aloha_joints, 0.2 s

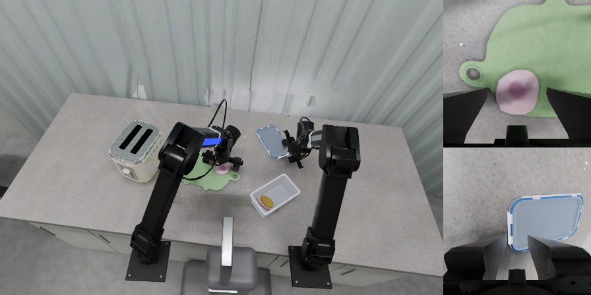R joints -3 128 74 -12 -11 63, 468 -249 41, 39 18 -90, 82 38 43, 31. L joints -31 133 88 -38 -3 -17, 379 35 37, 9 -2 -100, 24 97 0, 79. Camera -169 36 984, 57 0 -82, 4 -100 2
[-0.534, 2.314, 1.539, -0.666, -0.051, -0.292, 0.86, -0.057, 2.227, 1.288, -0.201, -0.194, 1.104, 0.34]

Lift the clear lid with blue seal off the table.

[-0.537, 2.311, 1.541, -0.662, -0.059, -0.293, 0.87, -0.057, 2.227, 1.288, -0.201, -0.194, 1.104, 0.33]
